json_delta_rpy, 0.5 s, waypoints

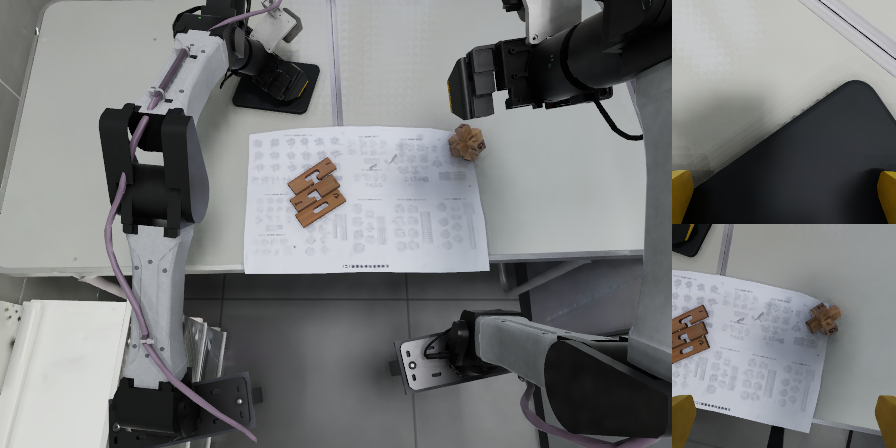R 270 -255 301, 46 3 -89, 3 -100 -2, 94. L 581 -15 24, 37 -49 -79, -81 -59 -1, 94. Camera 5 1 696, 33 -9 -94, -19 -98 2

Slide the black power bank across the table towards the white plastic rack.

{"right": {"position": {"x": 0.0, "y": 0.0, "z": 0.1}}, "left": {"position": {"x": 2.3, "y": -32.6, "z": 11.8}, "rotation": {"roll": -0.6, "pitch": -0.3, "yaw": 2.6}}}
